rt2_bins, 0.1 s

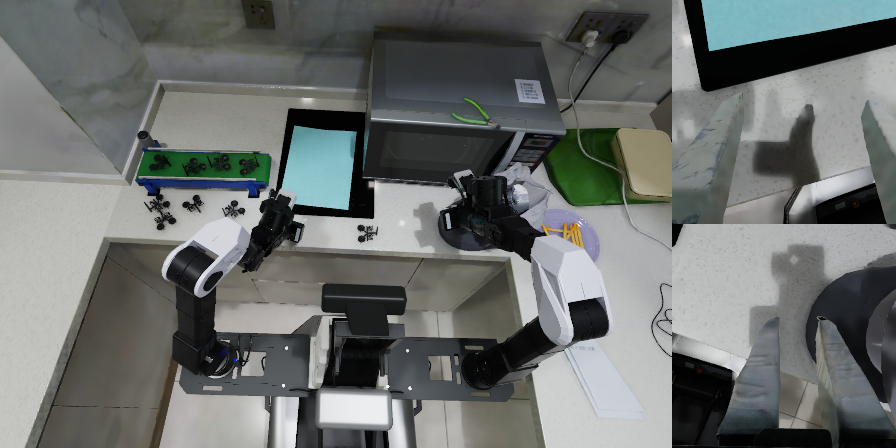R 363 -240 171, 63 18 -76, 30 -95 3, 23. L 364 169 88, 72 -25 -64, -33 -94 0, 65. Camera -105 49 970, 46 0 -89, 3 -100 2

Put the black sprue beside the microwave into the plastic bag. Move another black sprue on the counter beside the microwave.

0 127 137 123 128 128 132 194 128 140 128 128 128 135 92
